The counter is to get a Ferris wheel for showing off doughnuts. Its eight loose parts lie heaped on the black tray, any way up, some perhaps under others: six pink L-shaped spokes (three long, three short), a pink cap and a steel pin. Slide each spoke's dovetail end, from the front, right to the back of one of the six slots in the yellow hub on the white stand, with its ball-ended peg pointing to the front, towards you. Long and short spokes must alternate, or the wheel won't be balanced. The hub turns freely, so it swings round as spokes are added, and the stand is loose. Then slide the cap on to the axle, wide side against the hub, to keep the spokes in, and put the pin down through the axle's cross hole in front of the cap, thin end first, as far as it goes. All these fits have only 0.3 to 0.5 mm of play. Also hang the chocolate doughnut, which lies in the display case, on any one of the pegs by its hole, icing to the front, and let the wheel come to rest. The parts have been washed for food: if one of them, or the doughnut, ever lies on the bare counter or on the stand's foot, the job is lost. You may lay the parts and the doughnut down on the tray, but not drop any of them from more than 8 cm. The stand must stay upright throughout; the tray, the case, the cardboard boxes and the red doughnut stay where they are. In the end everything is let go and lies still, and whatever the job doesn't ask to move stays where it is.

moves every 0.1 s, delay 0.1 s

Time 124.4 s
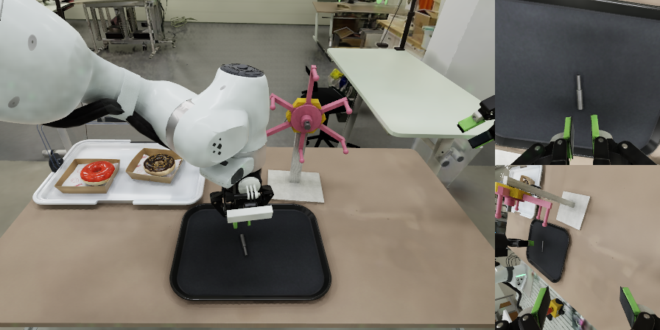C538 R616586378432572509571564528087e616511265 L498631357499600500402499479025e419516282

L502501501
L502498502
hold
hold
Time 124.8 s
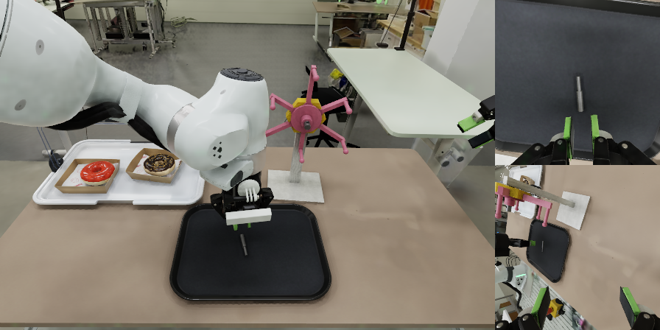C538 R616586378432572509571564528087e616511265 L499632357499600499402499480025e420517283

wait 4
L501507501
L502513501
L503522502
L503527503500501499500
L501526502
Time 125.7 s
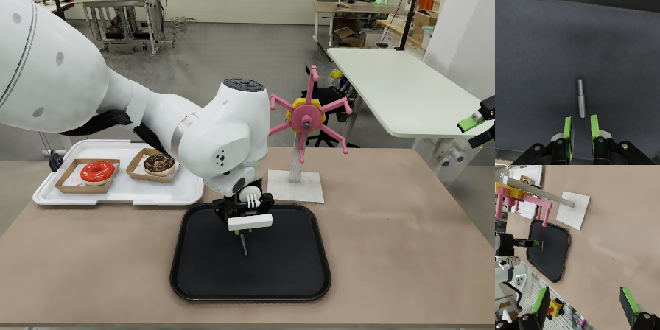C538 R616586378432572509571564528087e616511265 L500640358499600499402499480025e422518286

L500522502
L500512501
L500506501
hold
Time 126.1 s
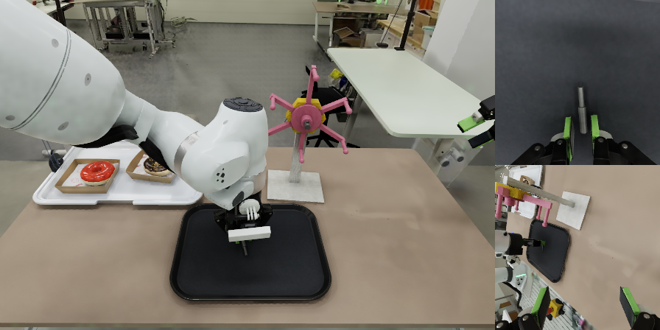C538 R616586378432572509571564528087e616511265 L500646358500600498402500481025e424520289

hold
L500501500501500500475
L500501500501500500475
L499501500501500500478
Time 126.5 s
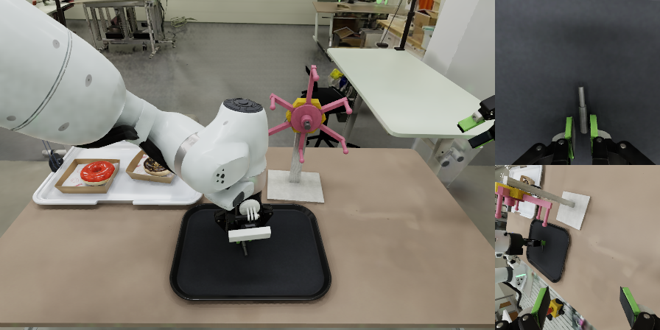C538 R616586378432572509571564528087e616511265 L500646358500600499402500481017e424520289

L498501499500500500488
L498501499500500500492
L498501499500500500492
L499501500500500500492
